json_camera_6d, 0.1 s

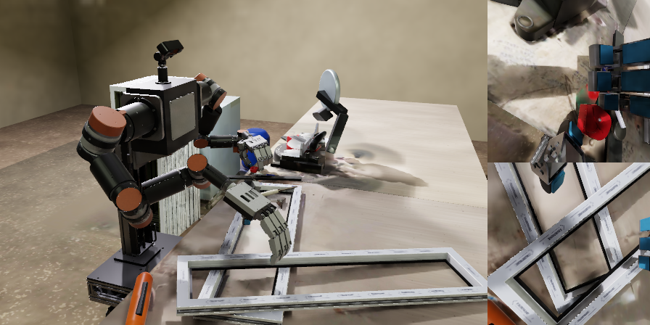R 32 227 1408, -25 84 49, -37 -55 75, 141, tips -101 -33 150, -163 -199 128, -134 -218 125, -104 -235 124. L 66 28 2347, 21 92 33, 74 7 -66, 23, tips -100 64 137, -102 120 138, -59 107 116, -33 121 109. Camera 863, 0 -94 -34
{"right": {"position": [0.032, 0.227, 1.408], "rotation": [-0.897, -0.009, -0.442, -0.366, -0.546, 0.754], "gripper": 0.141, "thumb": [-0.101, -0.033, 0.150], "index": [-0.163, -0.199, 0.128], "middle": [-0.134, -0.218, 0.125], "ring": [-0.104, -0.235, 0.124]}, "left": {"position": [0.066, 0.028, 2.347], "rotation": [0.635, -0.382, 0.672, 0.744, 0.070, -0.664], "gripper": 0.023, "thumb": [-0.100, 0.064, 0.137], "index": [-0.102, 0.120, 0.138], "middle": [-0.059, 0.107, 0.116], "ring": [-0.033, 0.121, 0.109]}}

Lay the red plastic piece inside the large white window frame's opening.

{"right": {"position": [0.032, 0.227, 1.408], "rotation": [-0.897, -0.008, -0.442, -0.366, -0.546, 0.754], "gripper": 0.142, "thumb": [-0.102, -0.034, 0.150], "index": [-0.163, -0.199, 0.128], "middle": [-0.135, -0.219, 0.125], "ring": [-0.104, -0.235, 0.124]}, "left": {"position": [0.067, 0.011, 2.340], "rotation": [0.634, -0.387, 0.670, 0.744, 0.068, -0.665], "gripper": 0.021, "thumb": [-0.100, 0.064, 0.137], "index": [-0.103, 0.121, 0.138], "middle": [-0.059, 0.107, 0.116], "ring": [-0.033, 0.121, 0.110]}}
